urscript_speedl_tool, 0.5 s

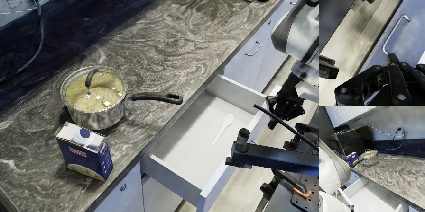R 335 747 593, -35 90 -27, -93 -36 2, 0. Camera 699, 0 75 67, 100 0 0

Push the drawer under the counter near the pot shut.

speedl(in_tool([-0.048, 0.044, 0.011, -0.10, -0.18, -0.44]), a=5)
rq_move(255)
